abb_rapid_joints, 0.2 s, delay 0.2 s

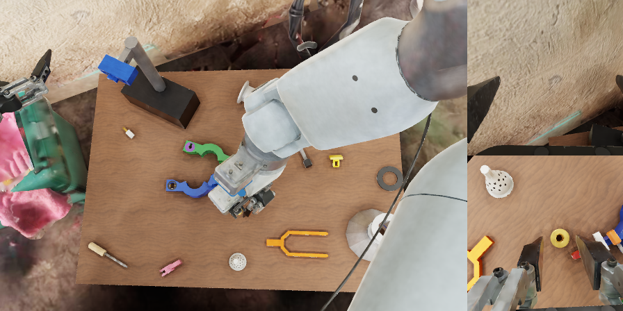R joints 25 62 -119 95 23 4 -26, 267 -115 138, -27 27 -93, 70 71 0, 33. L joints 89 -69 -28 -122 -18 18 -4, 481 209 383, 95 -15 -28, -15 -99 -1, 101. Camera 147 -199 967, 26 11 -96, 3 -99 -11
T_ROB_R: MoveAbsJ [24.8,62.3,-118.5,95.2,23.4,4.0,-26.3], vmax, fine, tool0;
T_ROB_R: g_MoveTo 33.1;
T_ROB_L: MoveAbsJ [89.0,-68.8,-27.9,-122.1,-18.0,18.5,-4.4], vmax, fine, tool0;
T_ROB_L: g_MoveTo 101.4;

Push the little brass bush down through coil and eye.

T_ROB_R: MoveAbsJ [23.9,62.8,-118.5,94.4,23.2,4.0,-25.9], vmax, fine, tool0;
T_ROB_R: g_MoveTo 31.7;
